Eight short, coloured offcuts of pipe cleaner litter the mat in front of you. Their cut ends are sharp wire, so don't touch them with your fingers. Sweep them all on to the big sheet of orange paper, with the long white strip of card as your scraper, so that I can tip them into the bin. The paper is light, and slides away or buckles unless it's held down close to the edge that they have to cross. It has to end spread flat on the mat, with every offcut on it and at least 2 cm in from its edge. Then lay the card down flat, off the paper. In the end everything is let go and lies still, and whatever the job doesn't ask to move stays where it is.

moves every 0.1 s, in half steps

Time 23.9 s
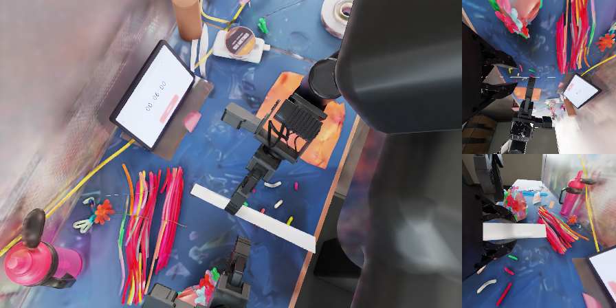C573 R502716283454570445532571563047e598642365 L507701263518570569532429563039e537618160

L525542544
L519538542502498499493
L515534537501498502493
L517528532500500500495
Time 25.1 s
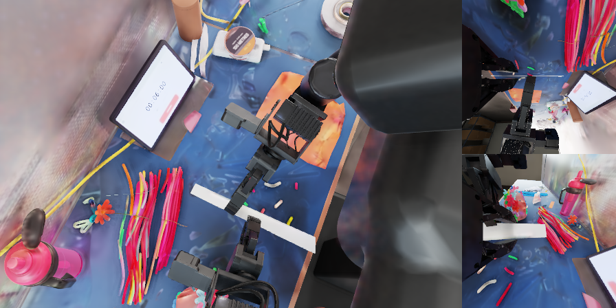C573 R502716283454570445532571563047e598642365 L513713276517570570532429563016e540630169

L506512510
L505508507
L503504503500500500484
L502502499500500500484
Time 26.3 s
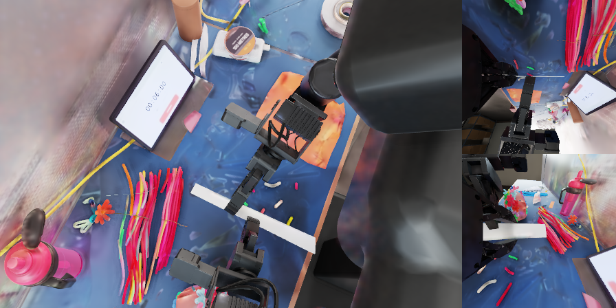C573 R502716283454570445532571563047e598642365 L513715277517569570531429563001e540631170

R498500501500500500514 L502500499500500500509
R498500501500500500511
R498500501500500500508
L496500500
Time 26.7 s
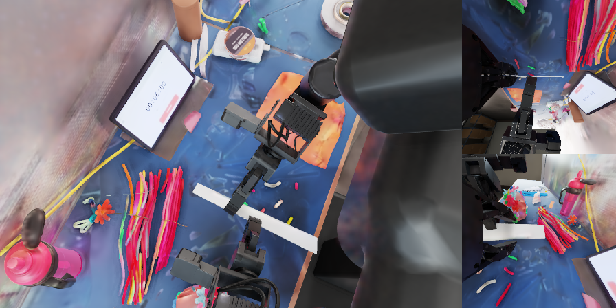C573 R502716283454570445531571563057e598642365 L514714277518569570531429563001e541631170

L496500500
L496500500
L496502500
R511484511500500500495 L500506489488490503500
R521470524500500500495 L504510479478482505500
R526486532502500499495 L515506479477480503500
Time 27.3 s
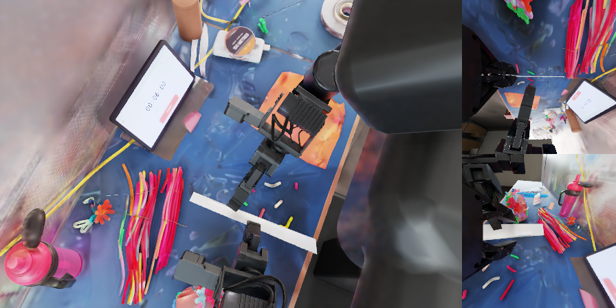C573 R504713286454570445531571563053e600640368 L513716274510577563528437573001e546630171

R526506532503498497495 L515506479477480501500
R528514532503498497495 L515506479475478502500
R526512532501498497495 L513506479476478504500
R528514532503498497495 L517506482477480503500
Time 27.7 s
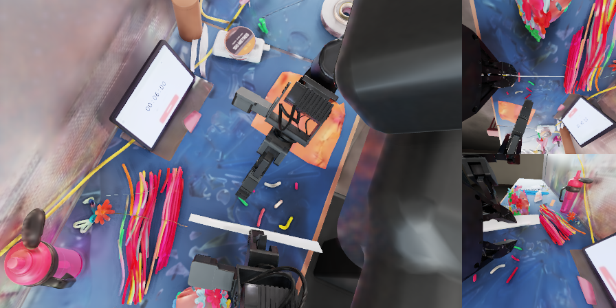C573 R509715292456571446532569565048e602635372 L515718268498588548517453587001e557629174

R526516532503498497495 L518506482477480503500
R527514530502498495495 L517508482477478503500
R528516532502498495495 L519510483477478503500
R528516532503498497495 L516528498485484500500
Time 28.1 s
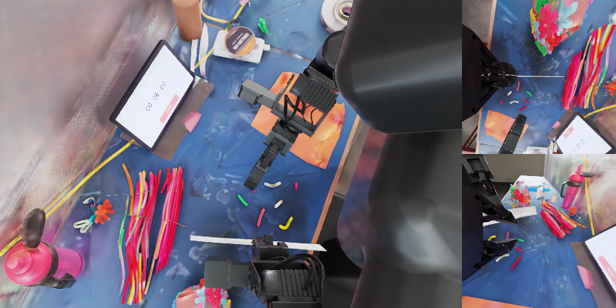C573 R514717298458573446533568566042e604632376 L517721264490594531505469595001e566629179

R529518533503500497495 L514546512491490499500
R529516533502500495495 L503548512496496500500
R529516533502498495495 L502536516
R526516532503498497495e512484508 L498526512
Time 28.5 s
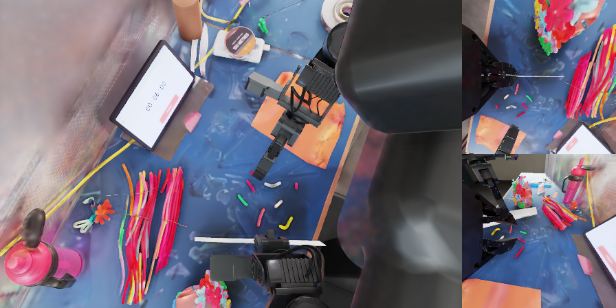C573 R518720304460575446534566567036e605628379 L518729265489595528503472596001e568632184

R526516532503498497495e514484507 L500518511
R529516533502498495495 L501514508
R530516535502498495495 L500514506
R529516533503498497495 L500514506e487508499
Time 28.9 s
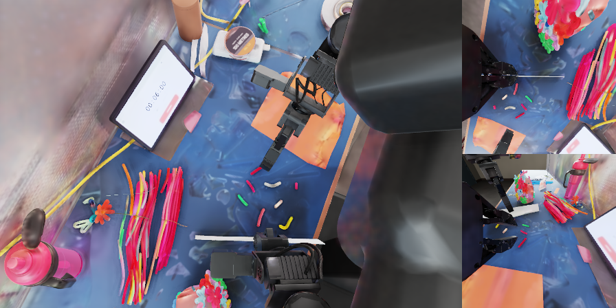C573 R523723311463576447535565568030e607625381 L518732267489595528502472596001e567633186

R528516532503498497495 L500516506e484508498
R528516532503498497495 L501512502
R527516534503498497495 L502508499
R529516533502498495495 L502502499
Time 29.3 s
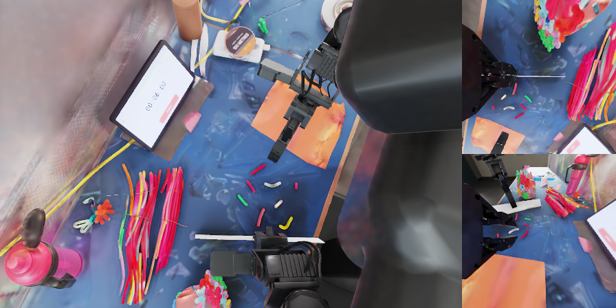C573 R528726317465577447535563569025e608621384 L517733268489595529502471596001e566634186

R529516533502498495495 L501498502
R529516533503500497495 L502498516
R529516533503500497495 L501498530
R529516533502498495495 L502498551
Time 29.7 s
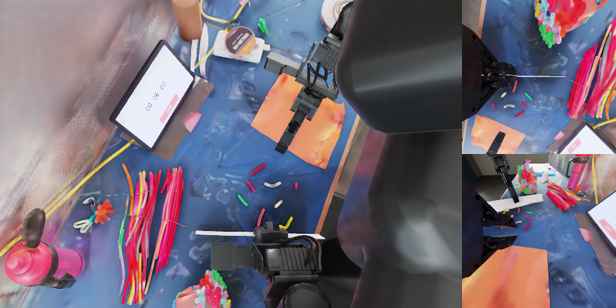C573 R533728323467579448536561570019e608618386 L518733271489595528502472596001e566636188

R527516534502498495495 L502500562
R525514533503498497495 L502500573e479534537
R526514532503498497495 L500500574502502499500e471534536
R529516533503498497495 L501500556500520500500
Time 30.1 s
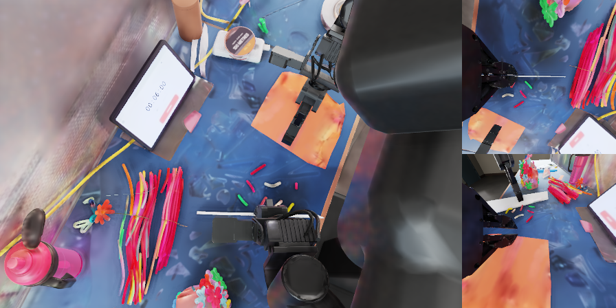C573 R538731329470580448537560571013e608615387 L519733283490595528505472596001e562642195

R529516533503498497495 L501500539501534502500
R529516533502498495495 L492500523501538502500
R529516533502498495495 L491500519501538502500
R527514534505498496495 L493500525501536502500e431524505
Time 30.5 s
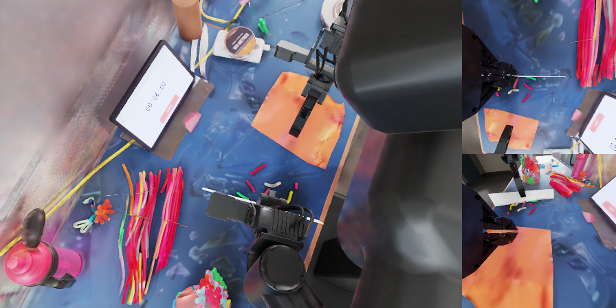C573 R542734334472581449538558572006e608614388 L520733288497595530526472592001e553647196

R527514534505498496495e506494500 L500500530501534502500e434524514
R519516520e508504494 L508500546499520503500
R509516507 L518500564499506503500
R503514497 L533498575
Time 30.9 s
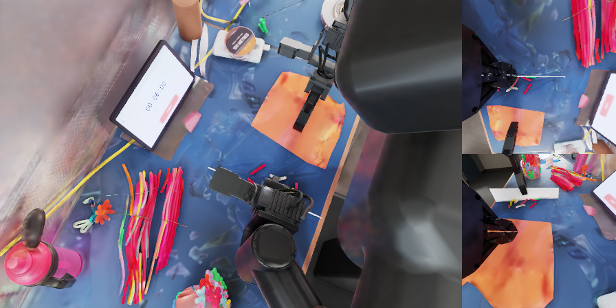C573 R546737339474583450538556573000e609614388 L522733298500596529540473588001e546651203

R502514499 L537500573
R502510499500498500509 L530498568e492512544
R502508499 L526498557e484512535
R501506497 L518500544
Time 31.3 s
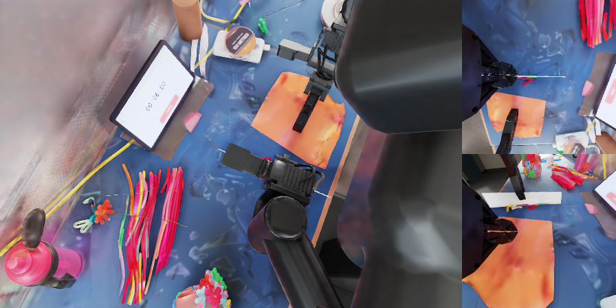C573 R546738339474583450538556574000e608616387 L528733309501595530540472588001e546653211

R502504499 L511500528
R504504498 L509500522
R504504498 L509500522e476506510
R504504498 L510500524e471506508
